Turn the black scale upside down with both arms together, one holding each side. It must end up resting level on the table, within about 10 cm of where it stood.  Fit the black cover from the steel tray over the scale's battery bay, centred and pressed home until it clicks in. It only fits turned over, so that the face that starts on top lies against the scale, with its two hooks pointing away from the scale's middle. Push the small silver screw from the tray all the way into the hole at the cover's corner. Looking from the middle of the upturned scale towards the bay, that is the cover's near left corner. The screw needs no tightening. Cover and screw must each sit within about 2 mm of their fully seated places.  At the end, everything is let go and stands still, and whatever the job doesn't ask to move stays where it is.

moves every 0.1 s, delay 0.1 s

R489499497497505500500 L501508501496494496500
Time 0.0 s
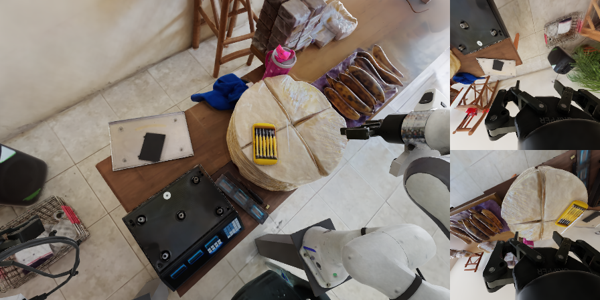C568 R612634325489589544405503469088e644588179 L404633254484588545406500467088e463588116

R478498494494510499500 L503516501492488492500
R468497491491514499500 L504523502488483488500
R461495490489516499500 L505525505486481487500
R459494491488517499500 L504524506485479486500
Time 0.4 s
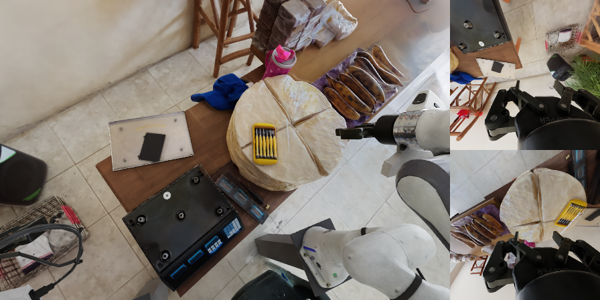C568 R608635322493591542403503478088e642587180 L405639253487592538409505458088e463585119

R460494493488517499500 L503524507484479486500
R461495494487517500500 L503523506484479486500
R463495494487517500500 L504522506484479487500
R464496494487518499500 L505522505484478487500
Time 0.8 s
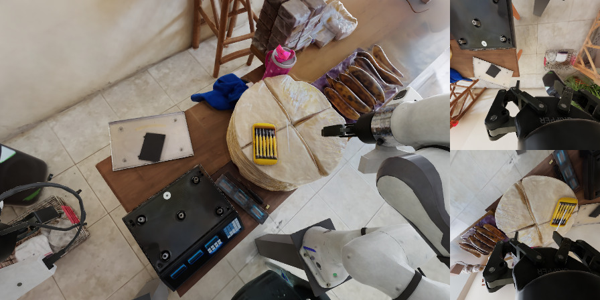C568 R597634319501594533400503493088e637581184 L407647254494597522420509440088e461576130

R464497493487518499500 L506521505484478487500
R464498493488518499500 L506521504484479487500
R464498492488518499500 L507521504484479487500
R465499492488518499500 L507521504484479487500
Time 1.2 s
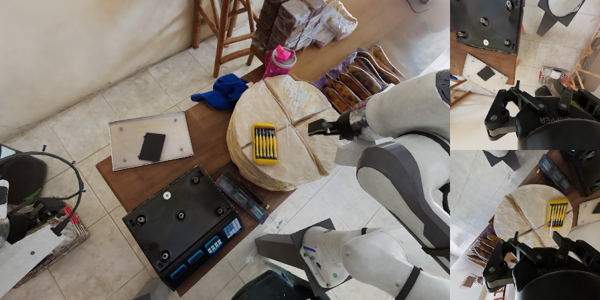C568 R587635316507597522401505510088e631575191 L409655254503600507436507424088e458569142

R465499492488518499500 L508521504484479487500
R465500492488518499500 L509521504484479487500
R464500492487518499500 L509521504483479487500
R464501491487518498500 L510521504483479488500
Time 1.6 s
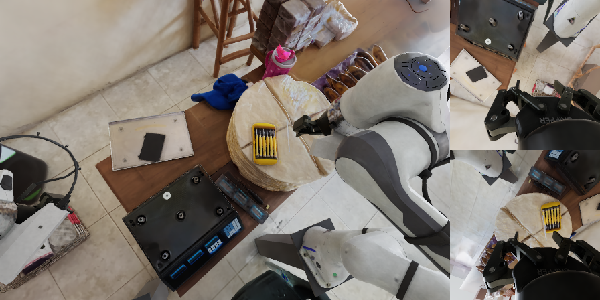C568 R578636313512599511404509527088e625570199 L411662253515599493453502412088e454564154

R464502491487518498500 L511521504483479488500
R465503491487518498500 L511520503483479488500
R465504491488518498500 L512520503483479488500
R466504491488518498500 L512520502482479488500
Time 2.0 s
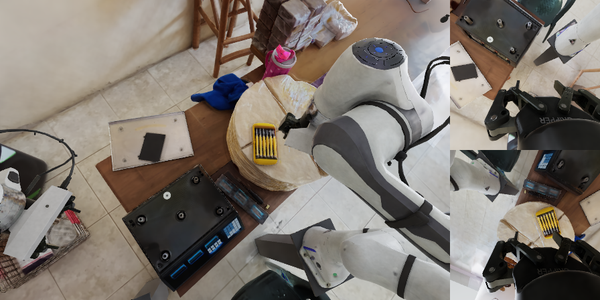C568 R569638309517599498410516542088e620566208 L415670252529594482471491405088e448561166

R466504490488518498500 L512519502482480488500
R467505490487518498500 L513519502482480488500
R467505490487518498500 L513519502482480488500
R468506490487518498500 L513519501482479488500
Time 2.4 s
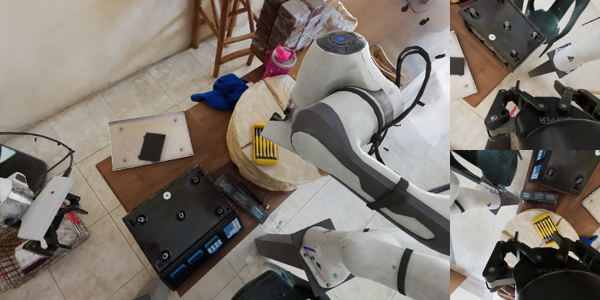C568 R561641306519597486419523555088e617564218 L418677251543586473488476404088e442561177

R468507489487518498500 L513519501482479488500
R468507489487518497500 L513519500481480488500
R468508488487517497500 L513518500481480488500
R469508488487517497500 L513518499481480488500
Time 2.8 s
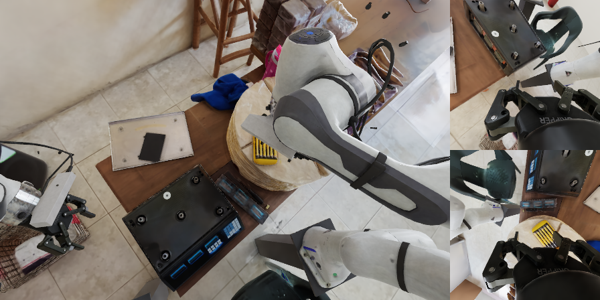C568 R553645303518595473431532565088e614562229 L423684249557576469503460408088e436562188

R469508488487517497500 L513518499481480488500
R470509488486518497500 L514518499481480488500
R471509488486518496500 L514517499481480488500
R471510488486518496500 L515517498480480488500
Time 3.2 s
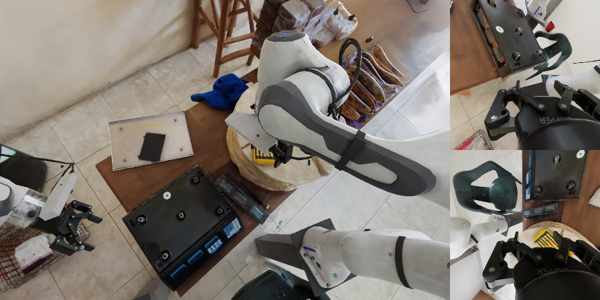C568 R546650300517591461444541572088e613562240 L427690247571563468514443419088e429566197

R472511488486517496500 L515517498480481488500
R472511487486517496500 L515517498480481488500
R472511487486517496500 L515517498480481488500
R472512487487517495500 L516517497479481488500
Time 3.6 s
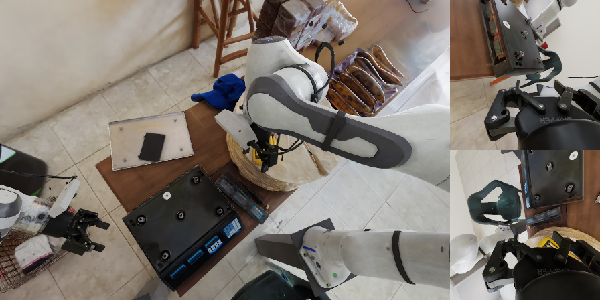C568 R539655297513585449458552575088e611563251 L432696245582549471520427435088e422570205

R472513487487517495500 L516517496479481488500
R471514487487517495500 L516516496479481489500
R470516487488517496500 L517516495479482489500
R470518488488517496500 L518516494479482489500
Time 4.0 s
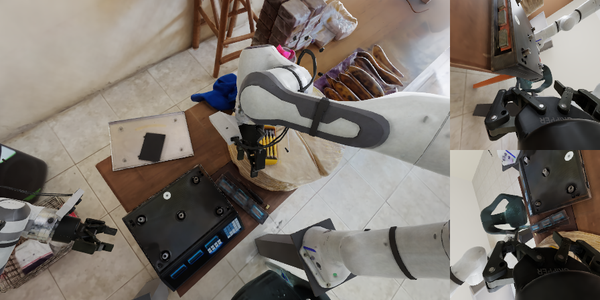C568 R534661293509578438474562574088e611566260 L437702243591535477522414454088e416576212

R471519488488517495500 L520516492479482488500
R473518488488516495500 L519514492480482489500
R476517490489514495500 L518512492482484490500
R479514491491513496500 L515509494484486491500
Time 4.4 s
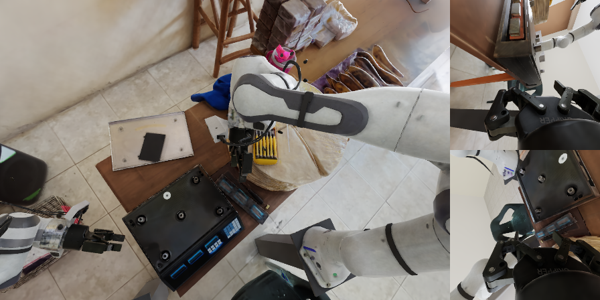C568 R528667290503570429489571570088e610569269 L443708240596522486519405475088e410582218

R484508495494509498500 L510504497489490493500
R486505495495508498500 L508502498491491494500
R487503496496507499500 L507500499492492495500
R487504495496507498500 L507500499492492496500
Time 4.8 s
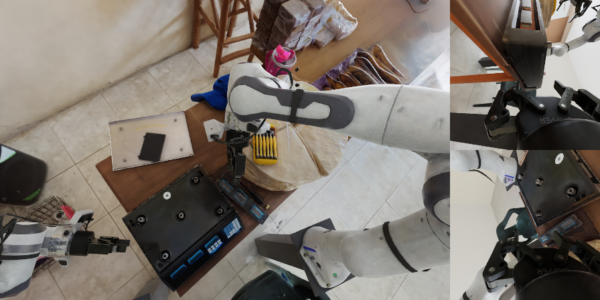C568 R525671289500565424496576565088e609572274 L446711238599515492514402487088e406587221

R487505495496507498500 L508500498491492496500
R487506494496507498500 L508501498491492496500
R487507494496507498500 L508501498492492495500
R489505495496507499500 L507500499494493496500
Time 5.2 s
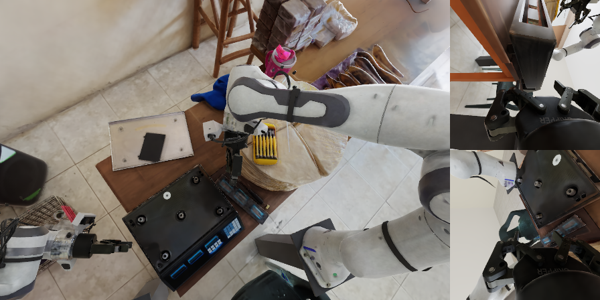C568 R523673288498563423501577563088e608573275 L447713237599512496512401495088e405589222

R491503496497505500500 L505499499495494497500
R493501497498504500500 L503497500496495498500
R494500497499503500500 L502496501497496498500
R494499497499503500500 L502495502498496498500
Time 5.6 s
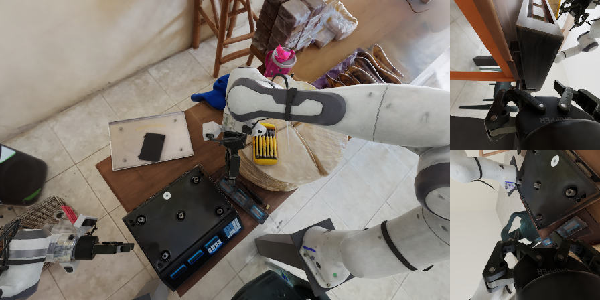C568 R522674288496562421503579562088e608573277 L448714237599511498510401498088e404590222

R493499497499503500500 L502495502498496498500
R495499497 L501496501499497499500
R497500498 L501497500
L500498500
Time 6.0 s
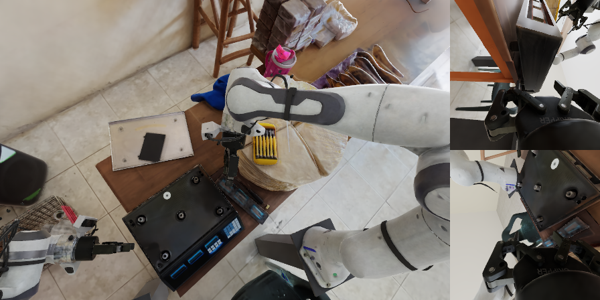C568 R521674287494561421504579561088e608574277 L449713237600509500509400500088e404590222

L500498500
hold
hold
hold
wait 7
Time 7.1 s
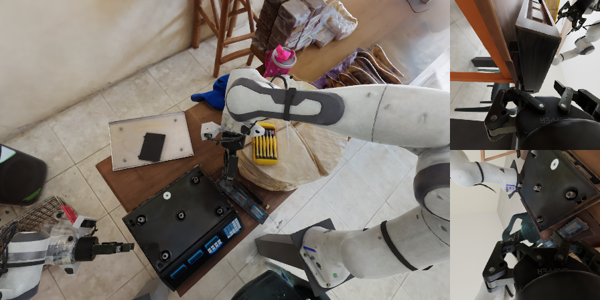C568 R521674287494561421505579560088e608574277 L449713237600509501509400500088e403590222

hold
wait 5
L508501506499501498500
L514501512499501497500
L515501513500501497500
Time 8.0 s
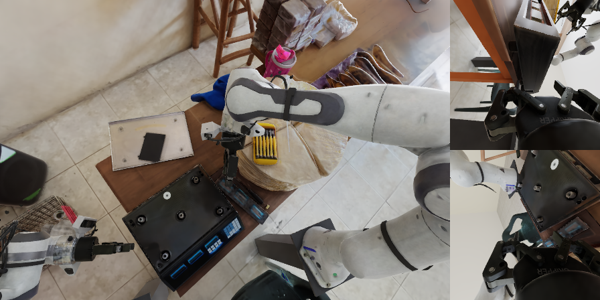C568 R521674287494561421505579561088e608574277 L449712237600509501509400500088e404590222

L518502512500501497500
L518504509500501497500
L514505506
L515506504
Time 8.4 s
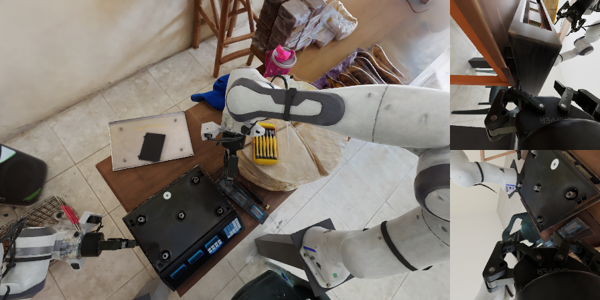C568 R521674287494561421505579561088e608573276 L453711240600507500507400500088e405590223

L518506504
L521506504
L521506505
L500500500500500500500
hold
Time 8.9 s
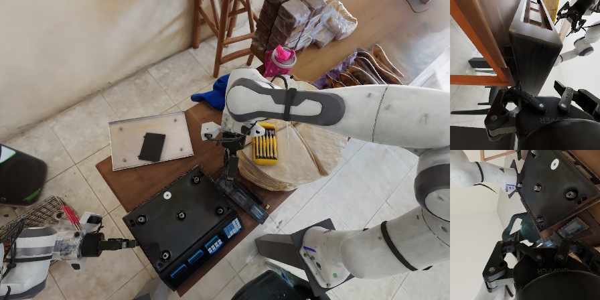C568 R521674287494561421505579561088e608573276 L453711240600507501507400500088e405590223

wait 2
L499502501
L498504503
L498505504
L497506505500501499500
L497506505
L497506505
L500506504
L503506503
L507506503
L511506503
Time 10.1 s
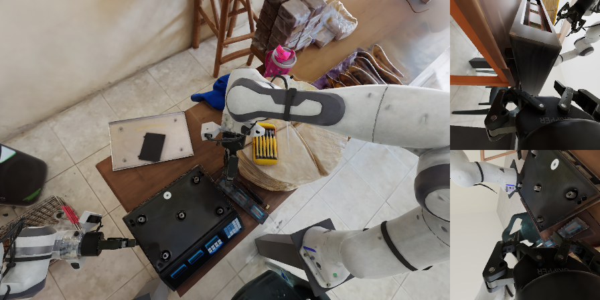C568 R521674287494561421505579561088e608573276 L453712241600508501508400500088e406590223

L515506503
L519506503
L519506503
L522506503
L525506503
L528506503
L531506503
L533505503
L530505501
L519504499
L510503499
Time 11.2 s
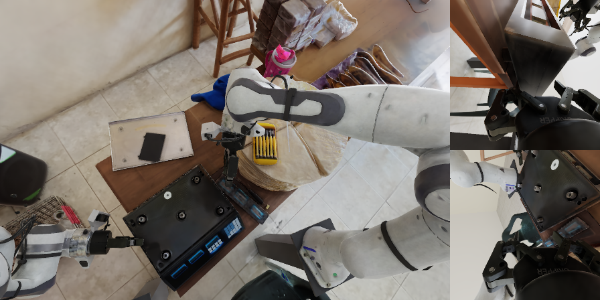C568 R521674287494561421505579561088e608573276 L459712241600507499507400500088e407590225

L505503500
L504503500
L504503500
L504503500
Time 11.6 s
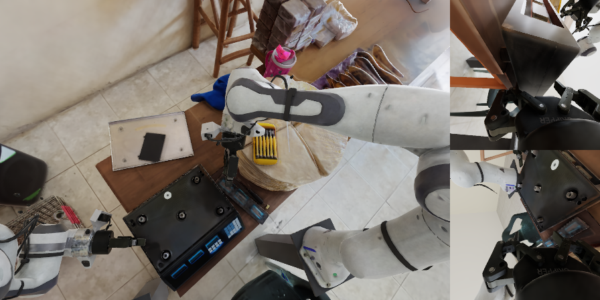C568 R521674287494561421505579561088e608573276 L460712241600507499507400501088e408590225

L502503500
L501503500
L499503500
L498502500
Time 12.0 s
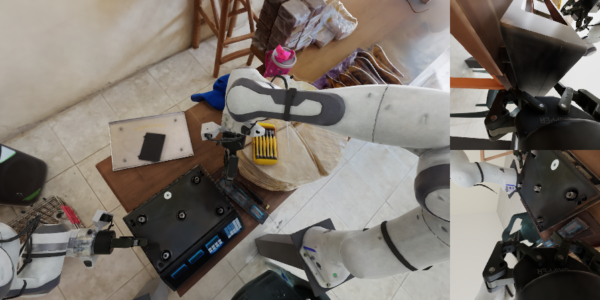C568 R521674287494561421505579561088e608573276 L462712241600506499506400500088e408590225

L498501501
L498500501
L498500501
hold
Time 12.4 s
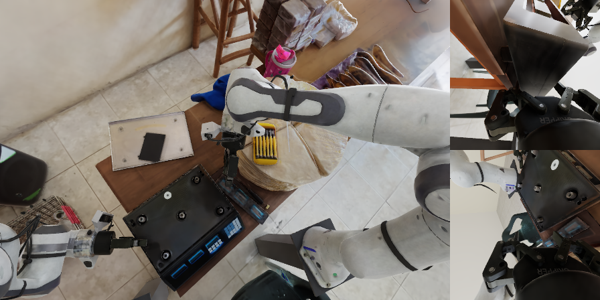C568 R521674287494561421505579561088e608573276 L461713241600506500506400500088e407591225

hold
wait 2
L500500501500500500460
L500500501500500500460
L500500500500500500460
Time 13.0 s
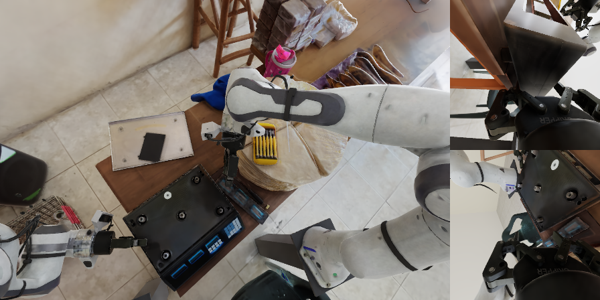C568 R521674287494561421505579561088e608573276 L461713241600507500507400500078e407591225

L501496500500500499460
L501496500500500499460
L501495501500500499460
L501495501
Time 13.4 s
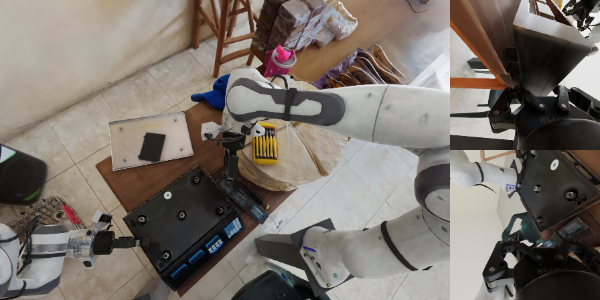C568 R521674287494561421505579561088e608573276 L461714241600508500508400500070e407591225

L501495501
L501495501
L501495501
L501495501
L501496500
L502496500
L502497499
L502498499
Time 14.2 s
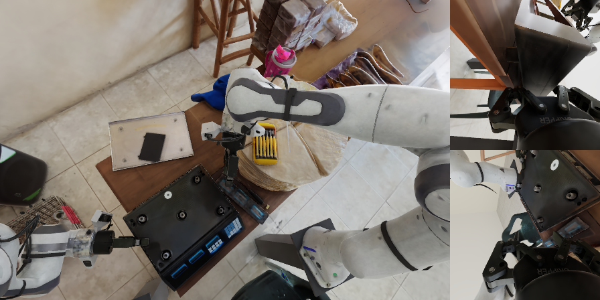C568 R521674287494561421505579561088e608573276 L461713241600507500507400499069e407591225

L501498499
L501499499
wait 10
L501497500
L501495500
L502491499502501502490
L503487498503501503490
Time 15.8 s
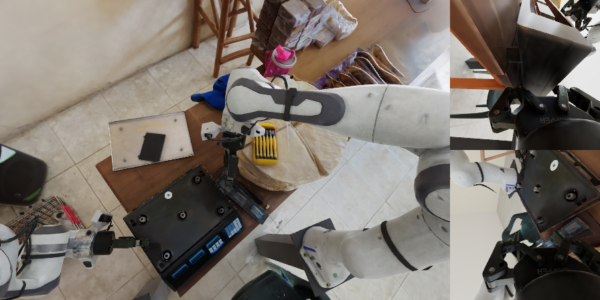C568 R521674287494561421505579561088e608573276 L461712241600507501507400500069e408590225

R498501498500499501500 L505484495506500504490
R496501497500498501500 L506481492507500504490
R492503495499496502500 L506480485510498505490
R489504494498495503500 L506479479512497505490
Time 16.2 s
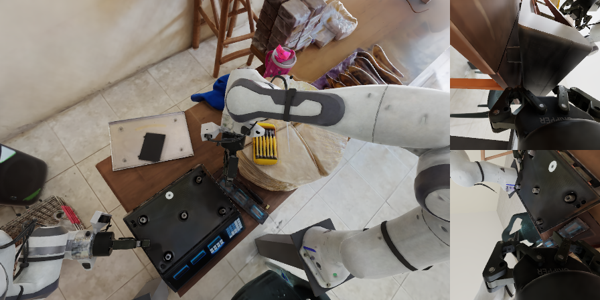C568 R520674286494561421504579561088e608574277 L462709240600510501510400498069e410585221

R484506494498493504500 L505478471514495506490
R481506494498492504500 L503477466514494507490
R477507494498490505500 L499477461514492507490
R475508494498489505500 L495477459514492508490
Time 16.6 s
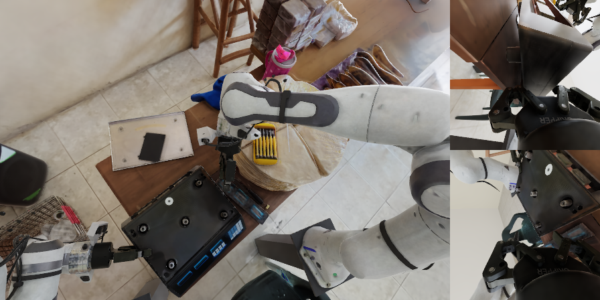C568 R518675283496558419497581558088e606575279 L464705233599515507516402492069e415577213

R475509495498488505500 L490479458513491508490
R476510496499487504500 L485481459512491507490
R484509500500489502500 L484485471510494506490
R486509500500489502500 L482488475509495504490
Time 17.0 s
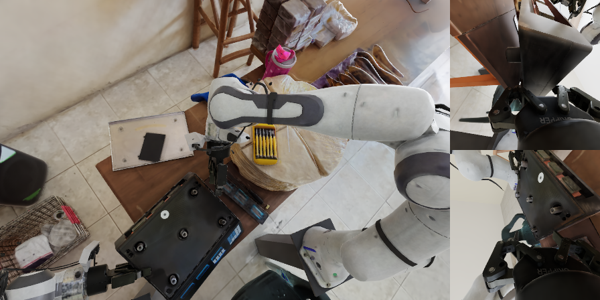C568 R510676279499555416487583555088e603579283 L465701222596520518523403487069e419570201

R488508500500489502500 L481491478508496504490
R491506501501490501500 L481494481507498503490
R491506500501490501500 L480495483506498503490
R492506500501490501500 L479496485506498502490
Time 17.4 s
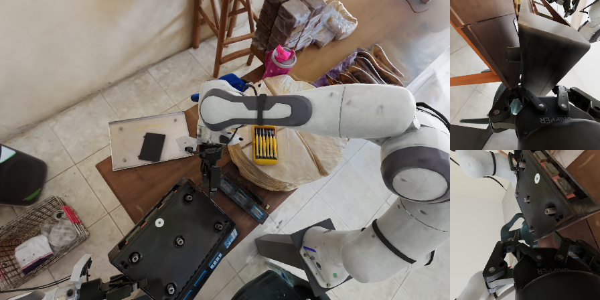C568 R506677277501553415480583552088e599583287 L463699216595522523525404487069e420567193

R493506501501490501500 L479497486506499502490
R496506502501491500500 L480497488506499502490
R496506503501492499500 L480497490506500502490
R496507503501492499500 L479497491506501502490
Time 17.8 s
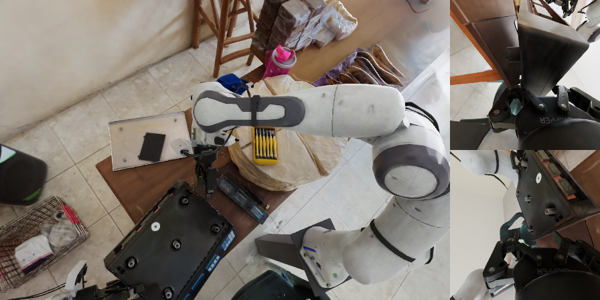C568 R503678275504553415475583550088e597586288 L461699213594522526526404487069e419566191

R496507502501492499500 L477497491505501502490
R498507503502493499500 L478497492505501502490
R498507503502493499500 L477497493505501502490
R499506503502493499500 L477498494505502502490
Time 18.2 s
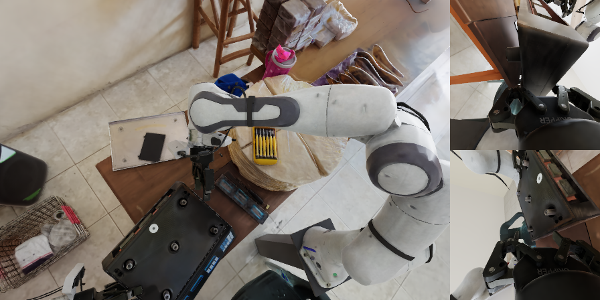C568 R501678275505551414473583548088e596588290 L460699212594521527526404487069e419566190

R500505504502493498500 L478498495505502502490
R501505504503494498500 L478498495505502502490
R502505505503495498500 L479498495505502502490
R503506505503495498500 L479498495505502502490
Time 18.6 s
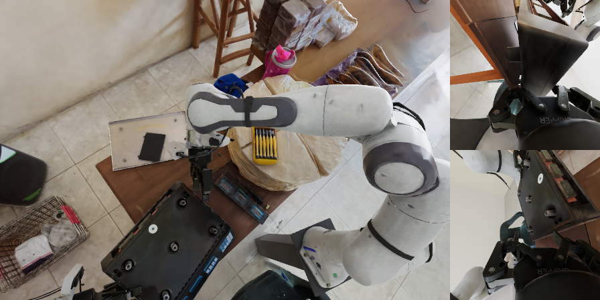C568 R501678274506551414471583547088e595589290 L459699212594521527526404487068e419566189

R504506505503495498500 L480498495505502502490
R504506505503495498500 L480498495505502502490
R502504504502496498500 L482498496504501502490
R500503503501498498500 L488498497503501501490
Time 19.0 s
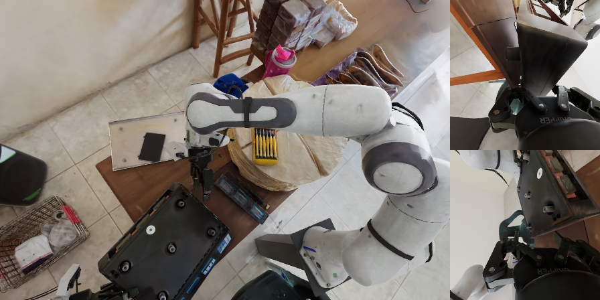C568 R501679275509552415470582548088e594589290 L456699211594522526527405484069e418566189

R500502502 L495499498
R500502502
R501501502 L503500500
L503500500
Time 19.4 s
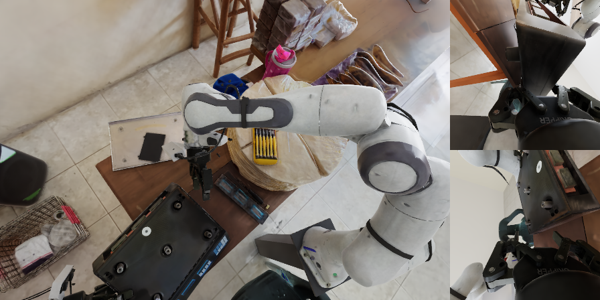C568 R501680275511553416469582548088e593591291 L454698211594522527528406482069e418566188

L503500500
L503500500
L503500500
L503500500
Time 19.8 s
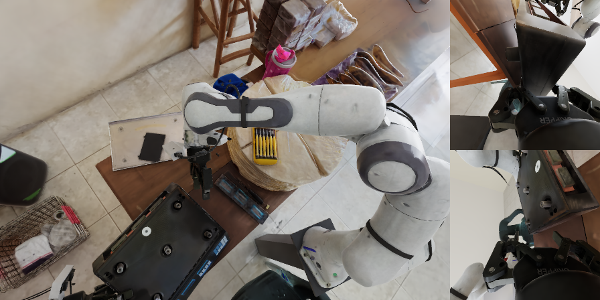C568 R501680276511553416471583548088e593591291 L454698211594522527528406482069e418566188

L503500500
L503500500
L503500500
R500513500493499499500 L503500500
R500528500485499498500 L503500500
R498529500485499499500 L503500500
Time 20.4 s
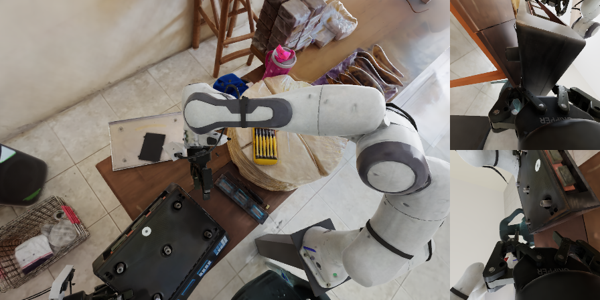C568 R502681275512551415472584547088e592592292 L454698211594522527528406482069e418566188

R493539501480500499500 L503500500
R491543501476499500500 L503500500
R491533501480499502500 L503500500
R488532497480501503500
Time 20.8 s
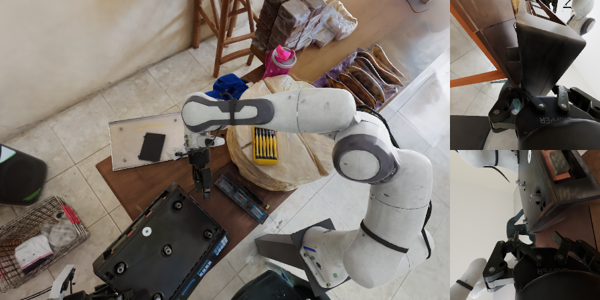C568 R503691275515537408476591533088e588604298 L454698211594522526528406482069e418566188

R487528494481502503500
R489517494485502504500
R487509489489504504500
R486501484491506505500
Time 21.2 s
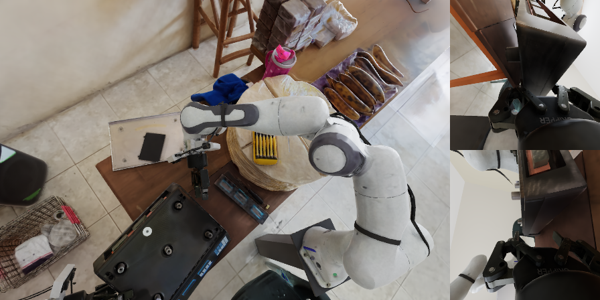C568 R503701274515523404478596519088e584619303 L454698211594522526527406481069e418566188

R488496486494505505500
R489495485496505505500
R490497483496506505500
R491498481496507505500
